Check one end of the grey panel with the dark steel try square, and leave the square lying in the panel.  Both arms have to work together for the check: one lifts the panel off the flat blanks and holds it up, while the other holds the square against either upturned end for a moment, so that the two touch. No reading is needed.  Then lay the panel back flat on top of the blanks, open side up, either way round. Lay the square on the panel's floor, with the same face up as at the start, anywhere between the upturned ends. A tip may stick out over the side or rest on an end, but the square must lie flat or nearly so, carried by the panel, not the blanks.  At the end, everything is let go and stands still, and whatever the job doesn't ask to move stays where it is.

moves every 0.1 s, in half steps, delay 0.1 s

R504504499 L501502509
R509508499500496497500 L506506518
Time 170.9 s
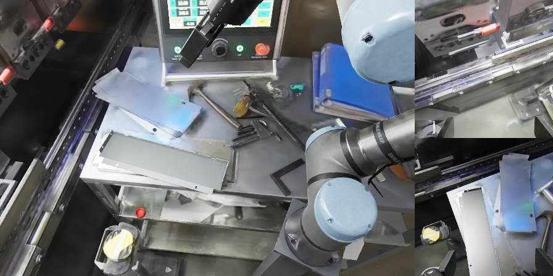C555 R492585360457588523547500588087 L408587198457588521547502588087

R525522497499490496500 L513516550498498497500
R539536497499486491500 L520524577498498494500
R558554495499478488500 L529538617496496491500
R574568494498474484500 L536548647496496488500
R586580493499468481500 L544556672495494486500
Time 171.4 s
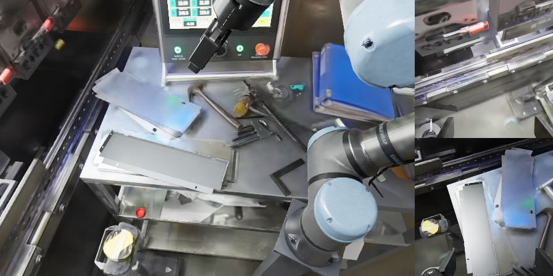C555 R498590360459589520541499591087 L411590209460589519547502588087

R595586492500466480500 L549560689495494486500
R599590491499464478500 L551562699495494486500
R601592490499462478500 L553564703495494486500
R601594490499462478500 L554564707494494487500
R602594491499462478500 L554564707492494486500
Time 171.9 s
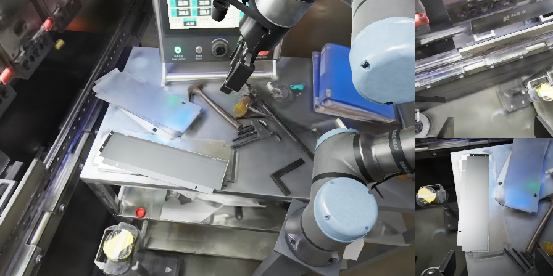C555 R512603358466593513523495597087 L418599238466593516544500590087

R603594490499462478500 L555564709492494486500
R603594490499462478500 L555564709494494485500
R603594490499462478500 L555566709494494485500
R603594490499462478500 L555566709494494485500
R603596490499462478500 L555566709495494486500
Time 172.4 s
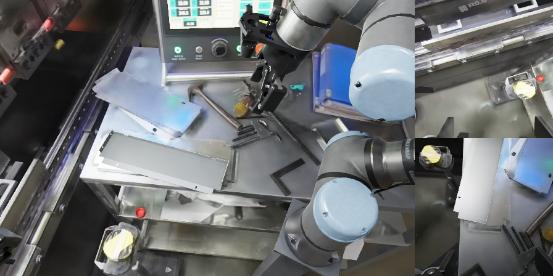C555 R529619357476597506501494600087 L426610272474596511541500591087

R603596490498462477500 L555566709495494486500
R603598490498462477500 L557566707495494486500
R603602490498462477500 L557568707494494485500
R603612490499462478500 L557568707494494485500
R603624490499462478500 L557568707494494485500
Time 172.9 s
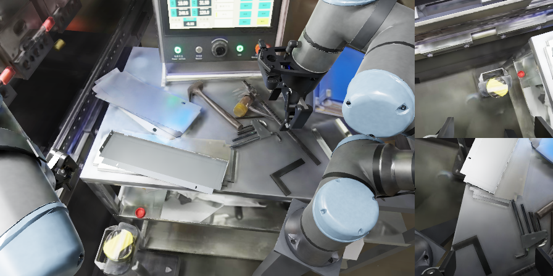C555 R543632356486599502482495598087 L433618300481598508538500592087

R599636491498464480500 L557568707494494485500
R595644492498464480500 L557568707494494485500
R583642492498470484500 L557572707494494485500
R574640494500472486500 L556576706494494485500
R558620495499480488500 L556590706494494485500
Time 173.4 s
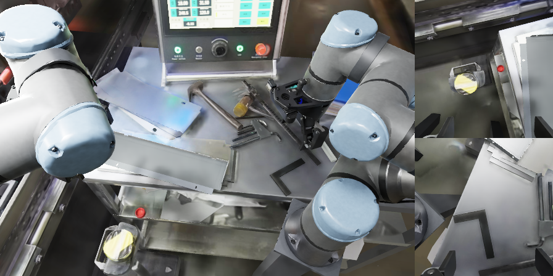C555 R558655355497600500463499593087 L442629334489599505535499594087

R544604496500484490500 L555600704494494485500
R529576496500490493500 L553614695494494485500
R518554497499494496500 L553624688494494485500
R510532500 L547626666494494487500
R506518501 L542624645495496489500
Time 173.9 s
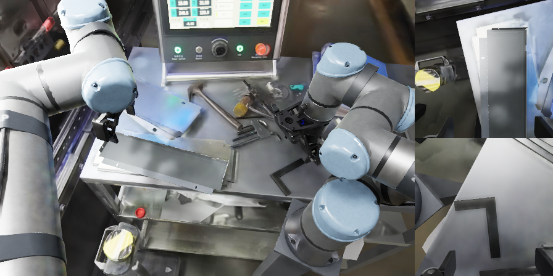C555 R562666354500600500458500591087 L449646363497600502532500595087

R503510500 L533610612496496491500
R503506500 L525596583497498492500
L518572553
L512552531
L507534517
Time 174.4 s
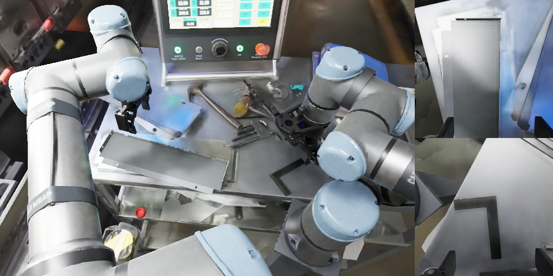C555 R562667354500600500458500591087 L452658375500600500531500595087

L504520509
L503512505
L502506503
L502504503
L501504502
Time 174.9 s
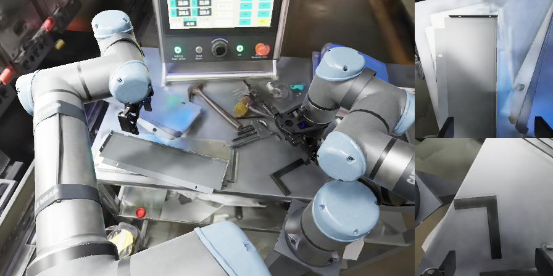C555 R562667354500600500458500591087 L453660376501600500531500595087

hold
hold
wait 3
R498504501500498500472 L507506500500500500467
R498512501501498502472 L515512497500500500467
R500532503501496502460 L535536494500500500460
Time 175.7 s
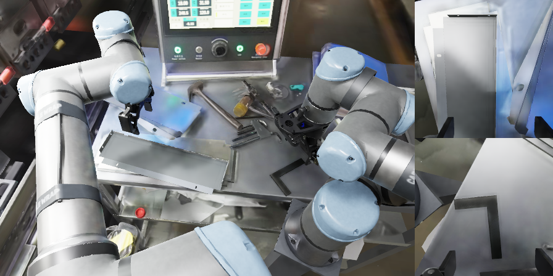C555 R562667354500600500458500591087 L453661376501600500531500595087

R501554504500494500460 L554556493500500500460
R502578506500492500460 L572576491501500502460
R503594508500490500472 L583594490501502502460
R505604507500490500482 L576602490501502502468
R503606505500492500485 L566606490501502502473
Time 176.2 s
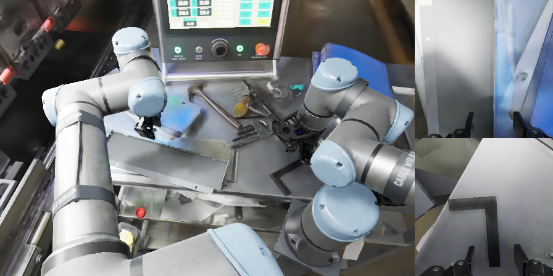C555 R562678355500600500454500589035 L464674375500600500531500595039

R504594502500494500495 L546592492500500500475
R503582500 L528580495500500500486
R504560499 L514562495
R503544498 L508548497
R502530499 L503532498
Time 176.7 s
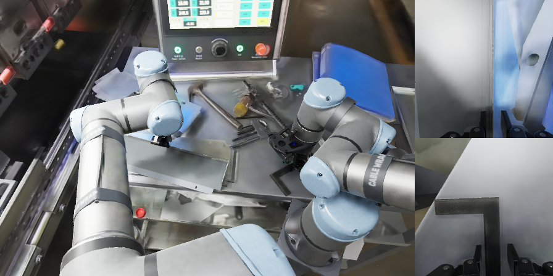C555 R562689356500600500452500588032 L468685374500600500531500595020

R502522499 L502522499
R502514499 L500514497
R502510499 L500510497
R502508499 L500508497
R502506499 L500506497
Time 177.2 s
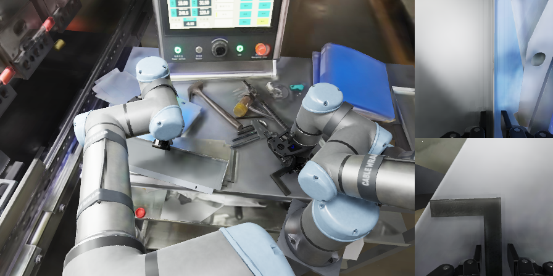C555 R562691356500600500452500588032 L468687374500600500531500595020

R502504499500500500492 L502504499500500500490
R502504499500500500492 L500502500500500500490
R502502499500500500492 L500502500500500500490
hold
L500502500500500500494
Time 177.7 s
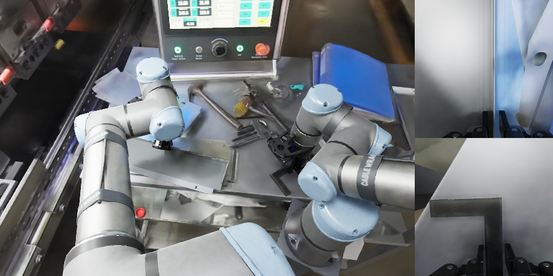C555 R563692356500600500452500588024 L468688374500600500531500595009

hold
hold
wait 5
R498500501500500500476 L499500498500500500490
R498500501500500500476 L499500498500500500490
R498500501500500500476 L499500498500500500490
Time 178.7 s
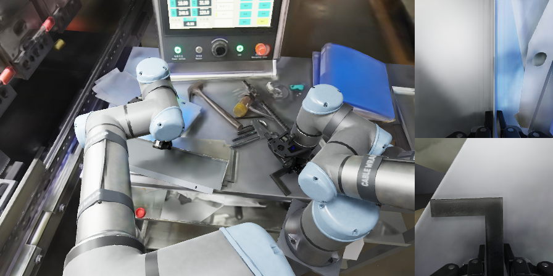C555 R563692355500600500452500588024 L468688374500600500531500595010

hold
R498500501500500500481 L500500497500500500494
R500500500500500500481 L502496499
R500500500500500500481
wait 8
R500494500 L500494500
R500488500 L500492500
R498466501 L500482500
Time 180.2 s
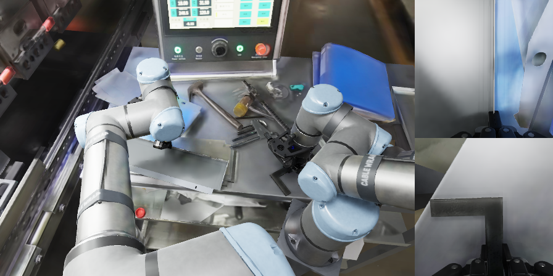C555 R563692355500600500452500588020 L468688374500600500531500595002

R498446501 L500470500
R491418504500512500490 L500450500
R486396508500524500490 L500430503
R470380514500540500490 L499410506501496502498
R460370519500552500490 L499398508501494502498
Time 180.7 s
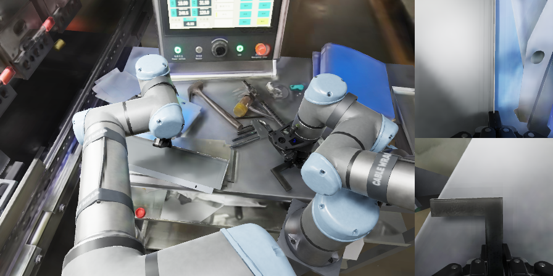C555 R561681356500600500458500591020 L469684374500600499531500595002

R445376527500560500490 L496392512501488502498
R433386530500566500490 L494390516500482500498
R425410536500568500490 L495398521500478500498
R417434539500568500490 L493408522500476500498
R417458539500560500490 L495430521500476500498
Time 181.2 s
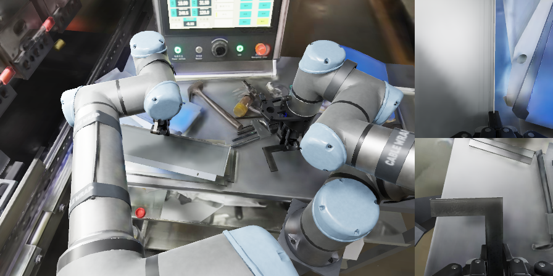C555 R552664361500600500489500599020 L468669376500600499523501597002

R417476539500552500490 L497452520498476501498
R427488535500536500490 L499468516500482500498
R436494531500524500490 L498478511500486500498
R450498523500514500490 L497486507501490502498
R463500517500508500490 L498492504
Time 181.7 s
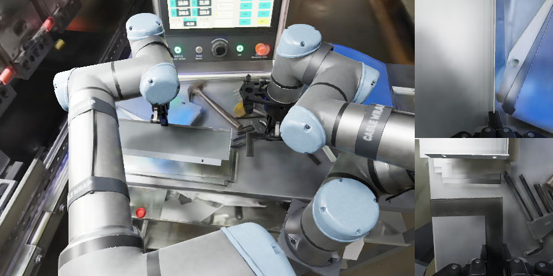C555 R541661366500600500511500599020 L468663378500600499513501599002

R477500512 L498494504
R486500508 L500494503
R492500503 L500494503
R495500503 L498496501
hold
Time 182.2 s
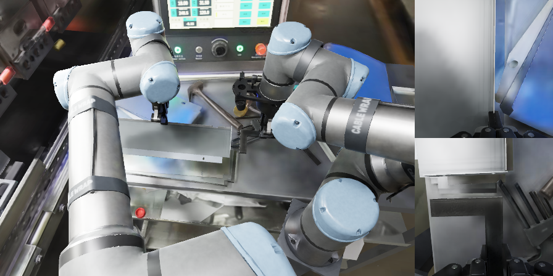C555 R539661367500600500512500599020 L468663379500600499511501599002

hold
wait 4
R497500500
R491500501
R481500504500498500490
R470500506
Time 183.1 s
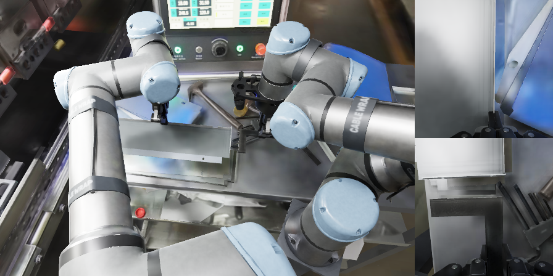C555 R538661367500600500513500599020 L468663379500600499512501599002

R466500507
R466500507500496500490
R472500505
R478500503
R485500503
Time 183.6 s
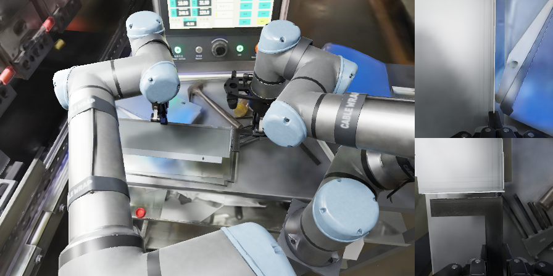C555 R533661369500600500511500599020 L468663379500600499512501599002

R491500501
R493500500
R496500501
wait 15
R502500499 L503502500
R504500499 L503502500
R509500499 L503514500
R513500498 L503526500
R513500498 L503548500
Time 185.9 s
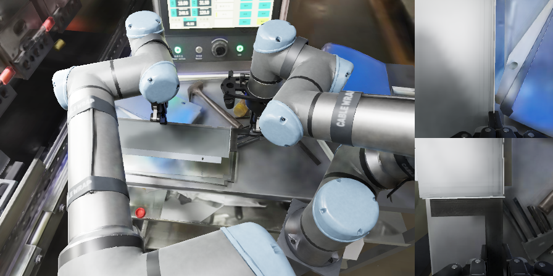C555 R532661369500600500510500599020 L467663379500600500511500599002

R513502498 L503568500499502498498
R510502497 L503586500
R508502497 L502604499499502496498
R508502497 L502608499
R505502497 L500606497
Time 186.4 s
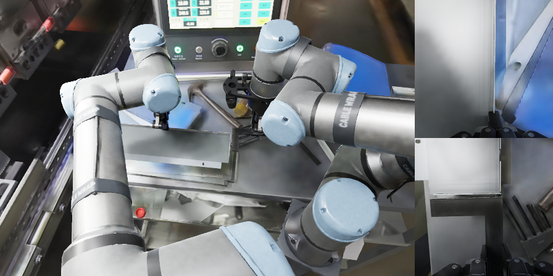C555 R533661369500600500510500599020 L468673379501600500512500599002

R505502497 L499594498
R503502498 L499582498
L499564498
L499550498
R496500501 L499536498
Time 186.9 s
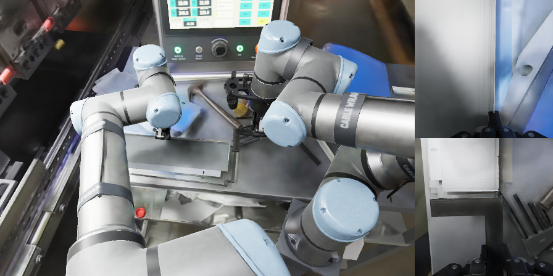C555 R534662368500600500511500599020 L468684379501600500512500599002

R491500501 L498528497
R477500499 L499520496500500500516
R463500499 L499516496500500500516
R441498500 L500510497500500500516
R424498500 L499502498500500500516
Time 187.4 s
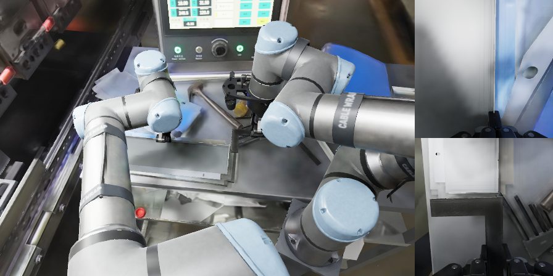C555 R532662368500600500511500599020 L468687379501600500512500599006

R404498500 L499478498500500500511
R390498497 L498454497
R378498498 L486418480500500500527
R372498496 L474388464500500500527
R373508497 L452362433498500501540
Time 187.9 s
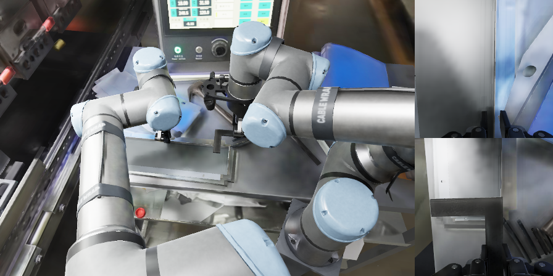C555 R515662368500600500511500599020 L466679377501600500512499599021

R374518496 L433348403498500501540
R387540497 L415348377498500501540
R397558497 L401352357498500501540
R417580498 L402378356500500503537
R434594498 L406400361500500503530
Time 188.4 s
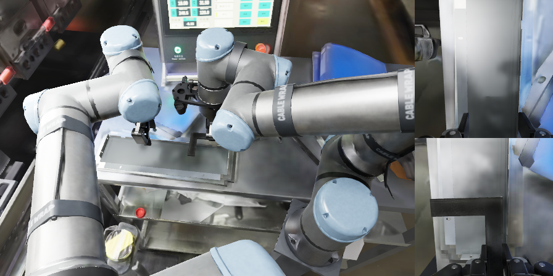C555 R499668367500600500511500599020 L454657360501600500512500599065

R454600498 L426434389500500503527
R473604497 L443460413500500500517
R484592499 L463478445
R492580499 L478490466
R494560499 L488496484
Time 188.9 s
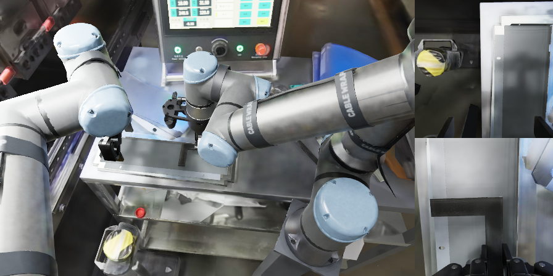C555 R495682367500600500511500599020 L446650348500600500512500599087

R497546500 L494498492
R497530500 L497500495
R497520500
R497512500500502500514
R497508500500502500511
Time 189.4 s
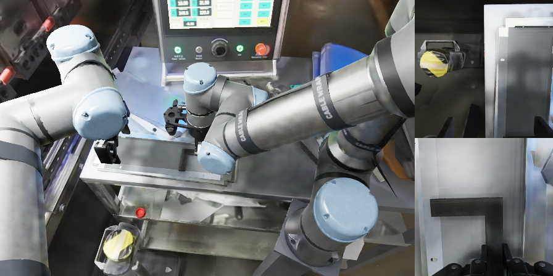C555 R495687367500600500511500599020 L445650347501600500512500599087

R497504500500502500511
R497502500500502500511
R497502500500500500507
hold
hold
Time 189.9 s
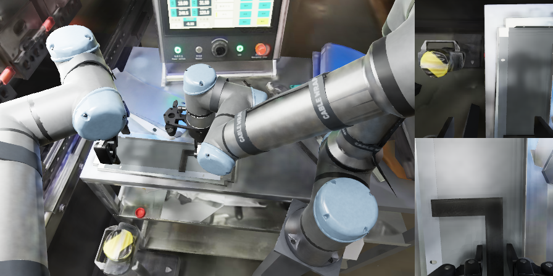C555 R495688367500600500511500599030 L445650347501600500512500599087

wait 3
R500490500
R500480500
R501450502
R501422502
R507390500500500500506
R516366498500500500506
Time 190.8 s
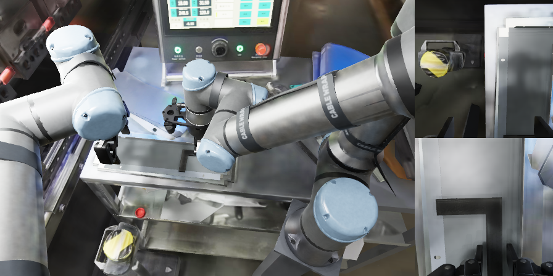C555 R494681367500600500511500599030 L445650347501600500512500599087

R525358497500500500540
R532358497500502500540
R532384497500502500540
R528410497500502500540
R520442498500500500538
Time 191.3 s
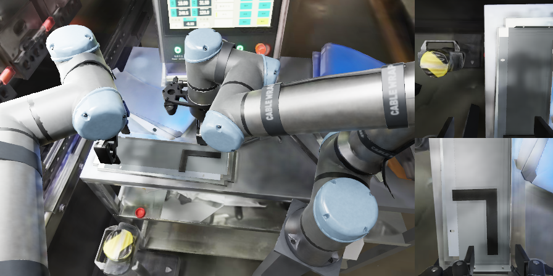C555 R498662367500600500511500599065 L445650347501600500512500599087

R514466500500500500523
R507482500500500500514
R506490501500500500512
R503494500
R503496500
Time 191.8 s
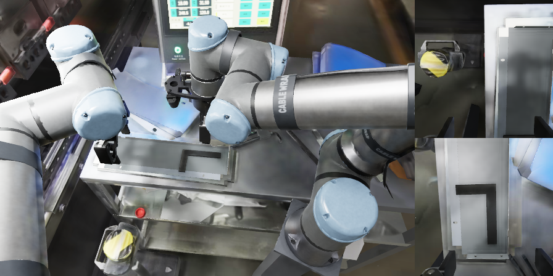C555 R499658367500600500511500599087 L445650347501600500512500599087

hold
hold
hold
hold
hold
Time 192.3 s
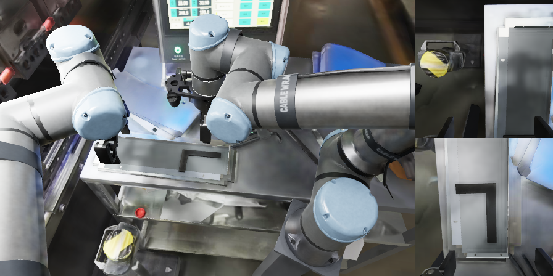C555 R500657367500600500511500599087 L445650347501600500512500599087

hold
hold
hold
hold
hold
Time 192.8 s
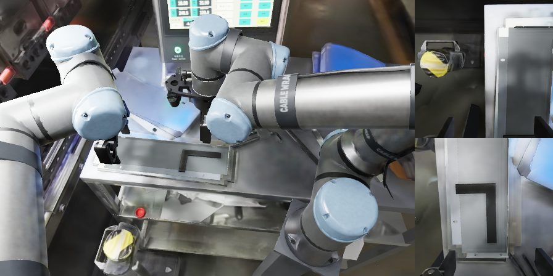C555 R500657367500600500511500599087 L445650347501600500512500599087

hold
hold
hold
hold
hold
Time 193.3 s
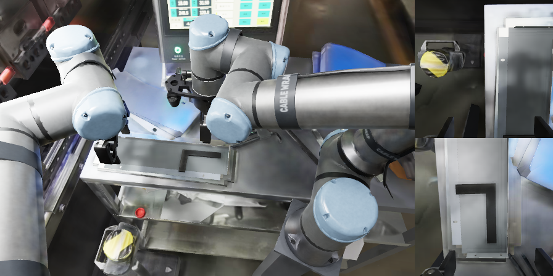C555 R500657367500600500511500599087 L445650347501600500512500599087

done
